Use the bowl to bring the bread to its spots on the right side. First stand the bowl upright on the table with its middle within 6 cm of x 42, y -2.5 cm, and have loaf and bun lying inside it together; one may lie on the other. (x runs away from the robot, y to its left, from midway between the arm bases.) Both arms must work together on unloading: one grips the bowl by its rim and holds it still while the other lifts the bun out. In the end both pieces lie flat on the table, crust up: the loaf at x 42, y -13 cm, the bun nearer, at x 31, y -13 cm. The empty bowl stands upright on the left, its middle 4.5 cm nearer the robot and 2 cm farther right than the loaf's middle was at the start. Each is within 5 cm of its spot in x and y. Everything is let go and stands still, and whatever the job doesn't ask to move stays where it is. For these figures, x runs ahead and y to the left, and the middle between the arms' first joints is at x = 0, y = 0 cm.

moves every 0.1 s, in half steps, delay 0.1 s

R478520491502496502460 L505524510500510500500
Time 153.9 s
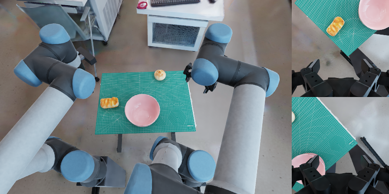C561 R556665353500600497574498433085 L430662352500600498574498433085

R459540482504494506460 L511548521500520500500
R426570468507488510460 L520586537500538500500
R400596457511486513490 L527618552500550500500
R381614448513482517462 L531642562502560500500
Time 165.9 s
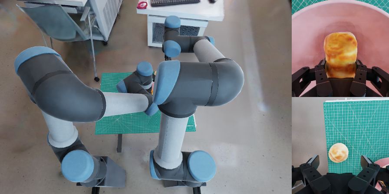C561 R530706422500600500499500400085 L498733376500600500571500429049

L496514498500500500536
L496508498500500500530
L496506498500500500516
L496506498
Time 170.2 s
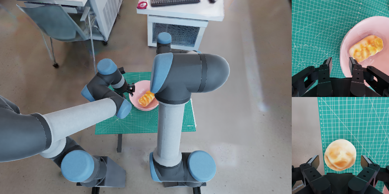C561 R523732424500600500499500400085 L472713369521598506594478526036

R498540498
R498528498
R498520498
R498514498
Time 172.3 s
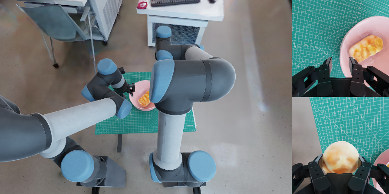C561 R521716418500600499484499401065 L472713369521598506594478525036

R452446339502562500490
R451468329500562500490
R449482323500562500490
R449488321502562500490
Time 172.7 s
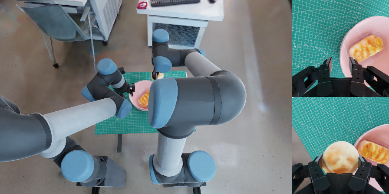C561 R515708400500600499459499409065 L472713369521598506594478525036

R447492321502562500490
R453502337502554500490
R458510354502548500490
R470520394502532500490
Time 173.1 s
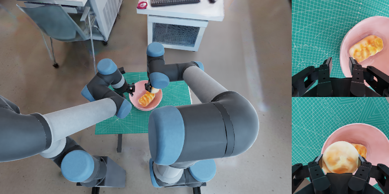C561 R509708378500600499438500422065 L472713369521598506594478525036

R480524431502520500490
R488520461502512500490
R495512482
R498504492
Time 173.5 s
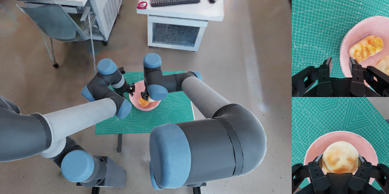C561 R506711368500600499430500429065 L472713369521598506594478525036

hold
hold
R500496502
R500496504
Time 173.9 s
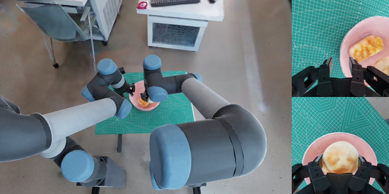C561 R506712367500600500429500430065 L472713369521598506594478525036

R500496502
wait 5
R502522500
R504546498
R504566496
R504580496
R504574496
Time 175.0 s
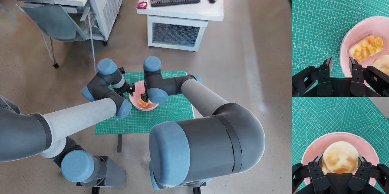C561 R506715367500600501429501430065 L472713369521598506594478525036

R504566496
R504552496
R502542496
R502532498498500500521
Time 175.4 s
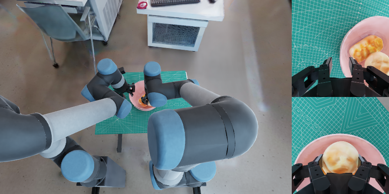C561 R506723367500600501429501430065 L472713369521598506594478525036

R502524498498500500521
R502518498498500500521
R502512496498500500521
R502510496498500500519
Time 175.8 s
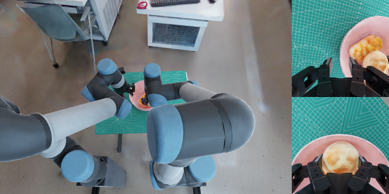C561 R506725367500600501429501430074 L472713369521598506594478525036

R502508496
R502506496
R502506498
R502504498
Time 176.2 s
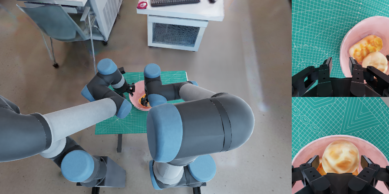C561 R506726367500600500429500430085 L472713369521598506594478525036

hold
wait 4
R498478500
R498458500
R498426502
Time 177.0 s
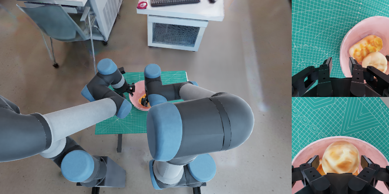C561 R506726367500600500429500430085 L472713369521598506594478525036

R500398502
R500392502
R500394502
R498414502
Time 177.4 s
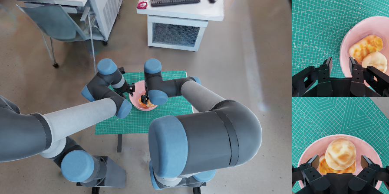C561 R506716367500600499429500430085 L472713369521598506594478525036

R498434502
R498456502
R500472502
R500482502
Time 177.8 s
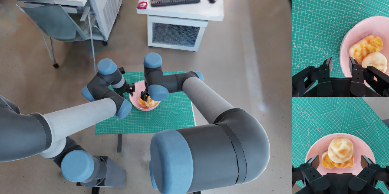C561 R506708367500600499429500430085 L472713369521598506594478525036

R498488502
R498490502
R498492502
R500494502
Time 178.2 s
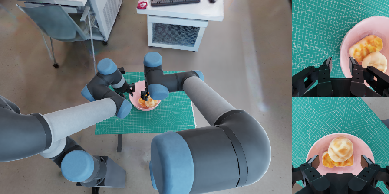C561 R506707367500600499429500430085 L472713369521598506594478525036

R500496500
hold
hold
hold
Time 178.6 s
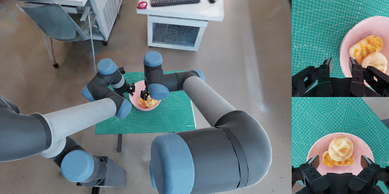C561 R506706367500600500429500430085 L472713369521598506594478525036

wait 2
L504520502
L508540502
R496530500 L512556503
R492558502 L514566503
R492590502 L512562501
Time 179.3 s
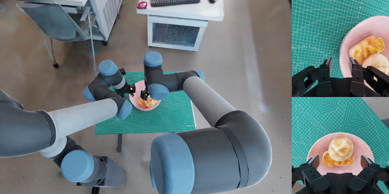C561 R506707367500600500429500430085 L473716370521598506594478525036

R494612502 L510556501
R496606500 L508544498
R498596498 L506534498
R500574498 L504524498
